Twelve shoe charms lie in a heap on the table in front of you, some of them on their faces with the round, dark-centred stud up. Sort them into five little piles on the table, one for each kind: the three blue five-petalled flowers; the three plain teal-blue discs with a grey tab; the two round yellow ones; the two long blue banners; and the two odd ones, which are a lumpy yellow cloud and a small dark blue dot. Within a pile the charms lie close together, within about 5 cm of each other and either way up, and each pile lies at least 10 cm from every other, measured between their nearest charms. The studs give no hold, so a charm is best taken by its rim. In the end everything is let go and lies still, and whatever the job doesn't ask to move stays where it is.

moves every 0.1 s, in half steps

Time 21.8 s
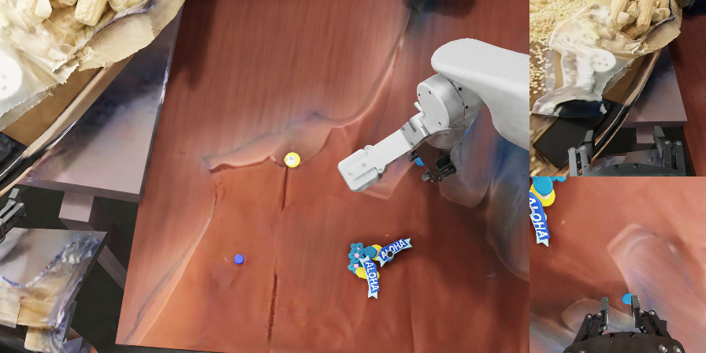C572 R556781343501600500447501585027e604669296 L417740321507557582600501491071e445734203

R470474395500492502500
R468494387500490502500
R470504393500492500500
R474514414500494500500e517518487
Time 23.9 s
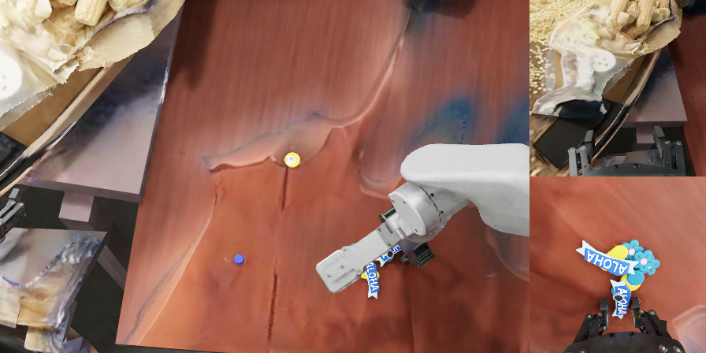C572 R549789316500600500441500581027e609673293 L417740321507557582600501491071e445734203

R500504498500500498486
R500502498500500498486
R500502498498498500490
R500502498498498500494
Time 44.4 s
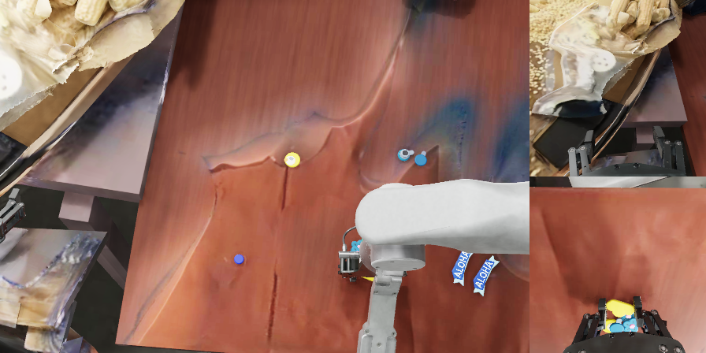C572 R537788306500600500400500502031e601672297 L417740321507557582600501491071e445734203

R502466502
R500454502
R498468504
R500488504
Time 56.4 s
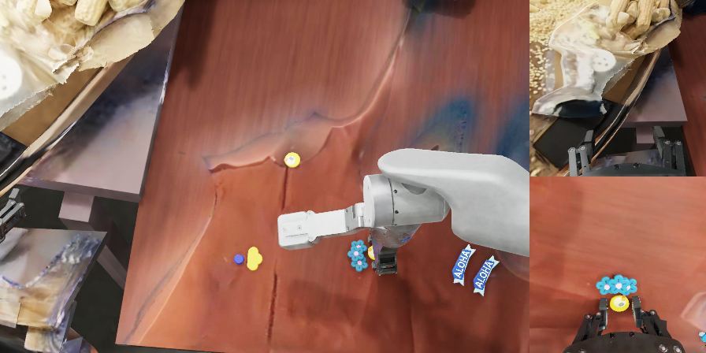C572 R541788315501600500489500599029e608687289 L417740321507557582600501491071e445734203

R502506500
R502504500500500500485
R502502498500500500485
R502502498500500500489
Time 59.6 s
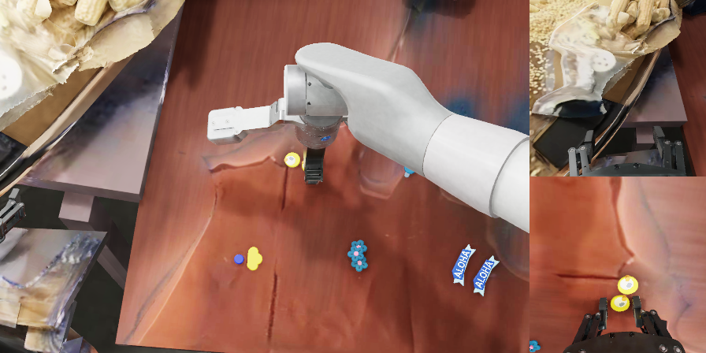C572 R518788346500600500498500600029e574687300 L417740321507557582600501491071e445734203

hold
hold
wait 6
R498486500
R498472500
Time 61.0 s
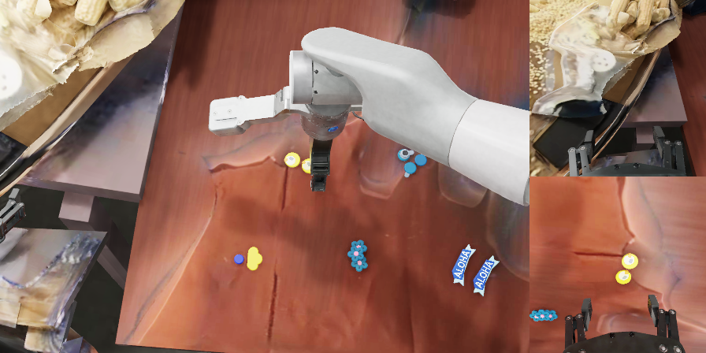C572 R520774344500600499498501600068e581679302 L417740321507557582600501491071e445734203

R538428481
R535446483
R521472490
R508490497
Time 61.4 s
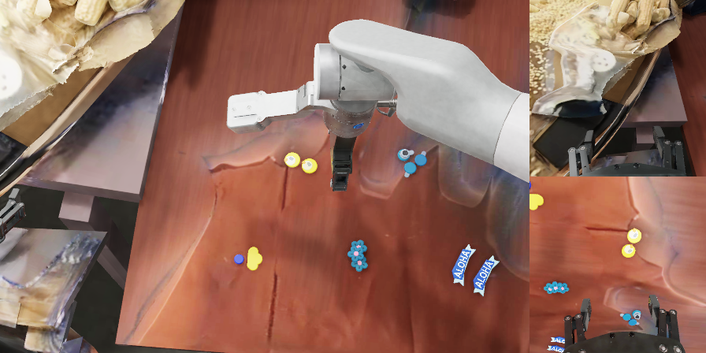C572 R525765342500600500498500600069e590673301 L417740321507557582600501491071e445734203

hold
hold
hold
hold
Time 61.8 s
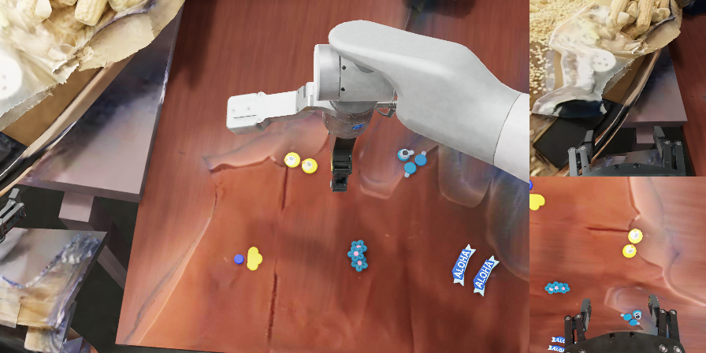C572 R525765341500600500498500600069e590673301 L417740321507557582600501491071e445734203

hold
hold
hold
hold
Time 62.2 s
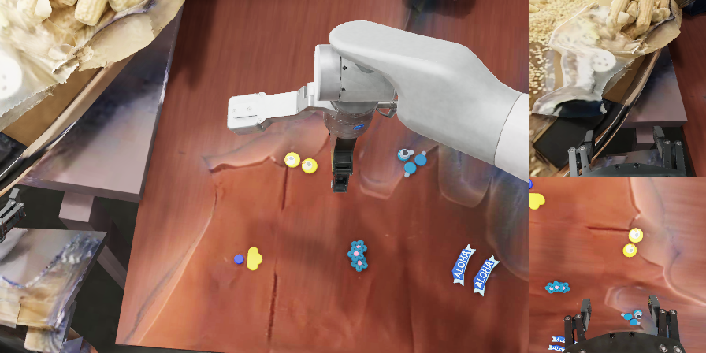C572 R525765341500600500498500600069e590673301 L417740321507557582600501491071e445734203

hold
hold
hold
hold
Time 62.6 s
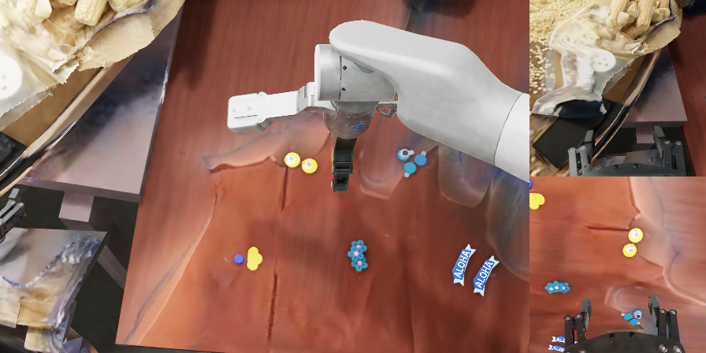C572 R525765341500600500498500600069e590673301 L417740321507557582600501491071e445734203

done
